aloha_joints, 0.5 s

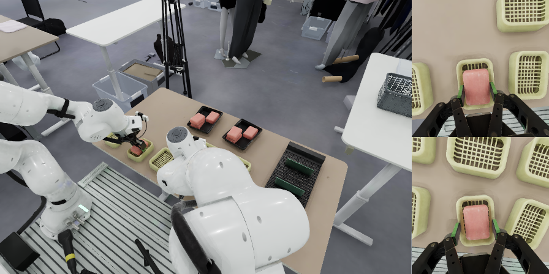R joints 30 3 19 -136 -18 149 52, 376 -4 47, 24 6 -97, 24 -97 0, 66. L joints -12 -29 -8 -171 5 156 -24, 356 308 46, 26 1 -96, 2 -100 0, 55. Camera -68 -365 900, 57 37 -74, 54 -84 0
[-0.210, -0.507, -0.140, -2.984, 0.083, 2.723, -0.423, 0.67, 0.521, 0.056, 0.334, -2.370, -0.322, 2.603, 0.903, 0.81]

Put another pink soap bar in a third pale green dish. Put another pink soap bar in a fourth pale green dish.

[-0.222, -0.550, -0.140, -2.935, 0.075, 2.634, -0.421, 0.80, 0.500, 0.028, 0.312, -2.299, -0.245, 2.514, 0.786, 0.80]
